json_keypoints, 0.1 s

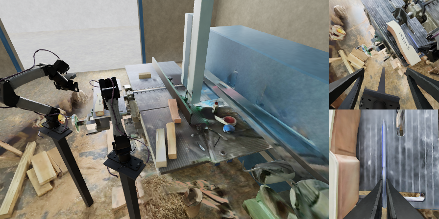R 349 117 15, 28 35 -89, 71 -70 -6, 7. L 210 311 207, 51 11 -86, 23 -97 1, 85. Camera -468 -782 832, 72 38 -58, 47 -88 0
{"right": {"points": [315.5, 74.1, 122.2, 339.6, 126.2, 15.9, 358.5, 107.3, 14.3]}, "left": {"points": [149.2, 297.0, 309.5, 222.1, 259.7, 207.2, 197.6, 361.9, 206.5]}}

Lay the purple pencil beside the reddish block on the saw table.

{"right": {"points": [318.8, 74.5, 124.3, 346.8, 126.9, 19.6, 361.0, 112.8, 18.2]}, "left": {"points": [149.3, 297.1, 309.6, 222.3, 259.5, 207.3, 197.7, 362.4, 206.7]}}
